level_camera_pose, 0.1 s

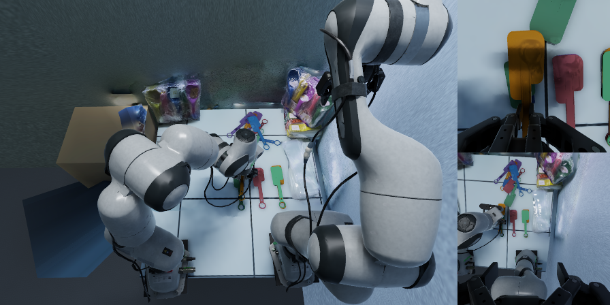R 293 569 463, 0 100 0, 100 0 7, 90. L 49 1126 473, 0 100 -5, 100 0 -4, 14. Camera 1183, -1 88 48, 100 1 0
R573642366500600500600500507090 L512782368500600495600500496014

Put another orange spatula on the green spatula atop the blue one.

L510785359500600498600500507000
